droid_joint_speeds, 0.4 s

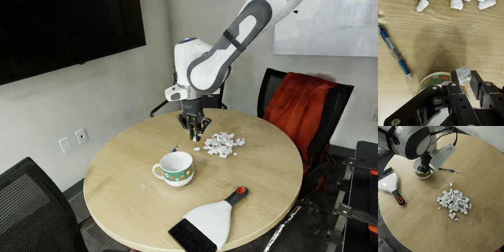R joints -12 44 16 -95 -17 138 -82, 689 16 145, 3 -1 -100, -100 -3 -3, 22. Camera 267 577 581, 55 -69 -48, -81 -57 -11

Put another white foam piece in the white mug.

[0.31, 0.44, -0.04, 0.57, -0.02, -0.12, 0.17, 1.00]
